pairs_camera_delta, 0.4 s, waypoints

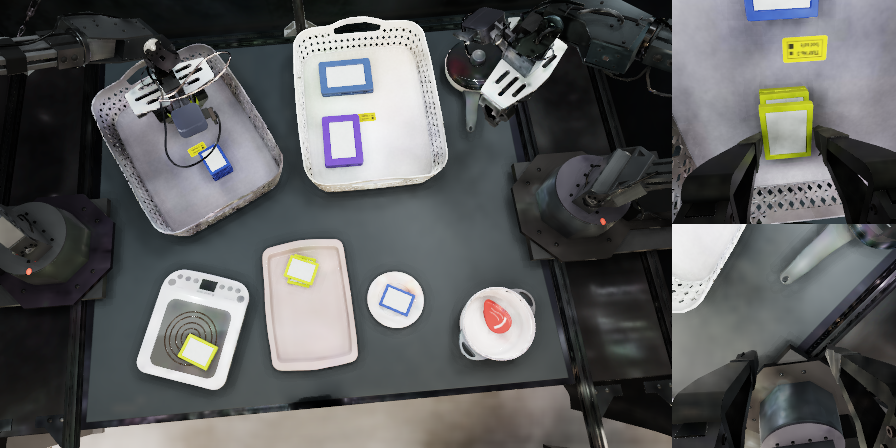R 279 -189 770, 2 29 96, 72 -67 19, 52. L -289 -217 893, 0 29 96, -85 50 -15, 40. Camera 833, -1 -28 -96

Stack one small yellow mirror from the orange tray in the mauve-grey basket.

R: position x=+0 y=+0 z=+0 grip=+1 | L: position x=+0 y=+4 z=+11 rotation rx=+0.8 ry=-0.3 rz=-0.9 grip=-6
